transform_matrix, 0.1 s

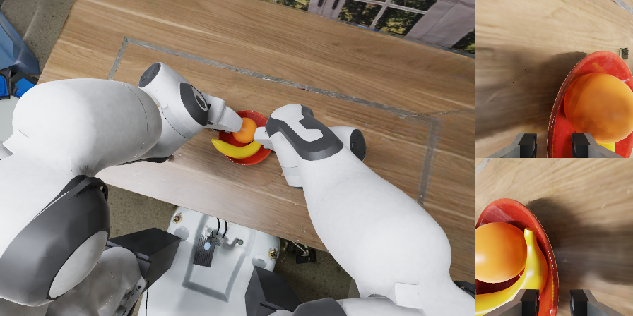R 482 -53 60, -3 53 -85, 0 -85 -53, 24. L 489 109 55, -1 -54 -84, 1 -84 54, 28. Camera 291 -10 865, 16 5 -99, 34 -94 0
right matrix: 0.999 -0.002 -0.032 0.482 0.016 -0.846 0.533 -0.053 -0.028 -0.533 -0.846 0.060; gripper: 0.024
left matrix: 1.000 0.009 -0.007 0.489 0.004 -0.839 -0.544 0.109 -0.010 0.544 -0.839 0.055; gripper: 0.028

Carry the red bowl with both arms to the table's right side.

right matrix: 1.000 -0.002 -0.001 0.491 -0.001 -0.847 0.532 -0.046 -0.002 -0.532 -0.847 0.049; gripper: 0.019
left matrix: 1.000 0.003 -0.001 0.492 0.002 -0.850 -0.527 0.107 -0.002 0.527 -0.850 0.048; gripper: 0.023
